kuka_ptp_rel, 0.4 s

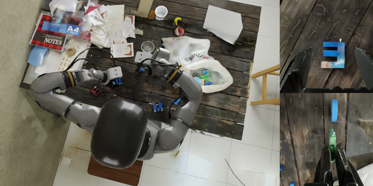R joints -85 -30 64 6 12 66 76, 295 -19 96, -2 16 -99, 100 0 -2, 6. L joints -76 92 -93 -36 -71 35 -10, 213 138 39, 24 -41 -88, -87 -50 -1, 56. Camera 60 -26 800, 15 4 -99, 26 -97 0

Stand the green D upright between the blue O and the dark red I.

R: PTP_REL {A1 -0.43, A2 -0.71, A3 2.13, A4 0.13, A5 4.71, A6 -1.05, A7 -4.13}
R: GRIP(0.0)
L: PTP_REL {A1 -0.13, A2 0.09, A3 0.08, A4 0.04, A5 -0.02, A6 0.10, A7 -0.22}
L: GRIP(56.5)
